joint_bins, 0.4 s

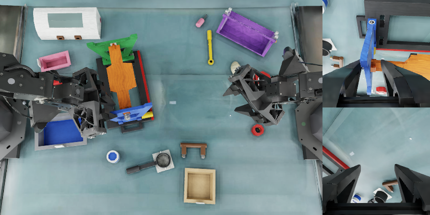R joints -6 -21 55 -10 30 132, 47 -183 101, 15 43 -89, -63 -65 -42, 47. L joints 1 -12 43 1 34 167, 15 127 118, 4 -40 -91, 97 23 -6, 25. Camera -155 2 783, 26 0 -97, 1 -100 0

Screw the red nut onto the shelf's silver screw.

126 138 111 154 179 134 187 128 128 128 128 128 128 100
